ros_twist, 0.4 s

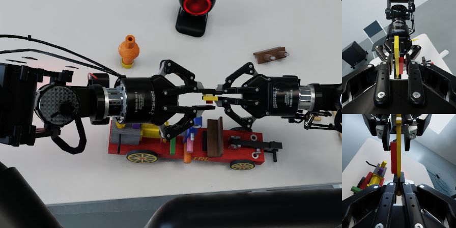R 338 -14 229, 13 97 -22, 86 0 50, 6. L 305 5 279, 13 -97 -22, -86 0 -51, 26. Camera 3 197 883, 41 -18 -89, -9 -98 16

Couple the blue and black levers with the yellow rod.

right_twist: {linear: {x: 0.001, y: 0.000, z: 0.002}, angular: {x: 0.00, y: 0.02, z: 0.00}}
right_gripper: {position: 0.020}
left_twist: {linear: {x: 0.000, y: -0.001, z: 0.000}, angular: {x: 0.00, y: 0.00, z: 0.00}}
left_gripper: {position: 0.000}
